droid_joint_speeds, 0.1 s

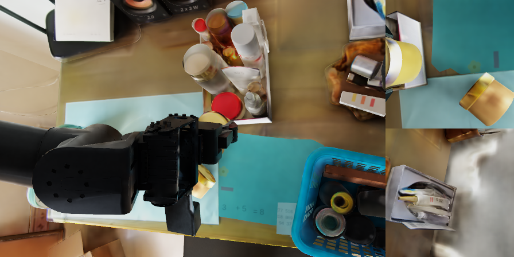R joints 10 -10 -15 -115 7 46 36, 468 -331 163, 80 23 -56, 28 -96 0, 107. L joints -71 22 -114 -107 -48 8 -70, 353 -12 119, 33 -2 -94, 8 100 0, 57. Camera 290 -186 691, 10 35 -93, 4 -94 -35

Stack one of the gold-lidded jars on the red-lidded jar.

[0.00, 0.00, 0.00, 0.00, 0.00, 0.00, 0.00, 0.00, 0.00, -0.03, 0.01, 0.03, 0.01, 0.01, 0.00, 0.85]
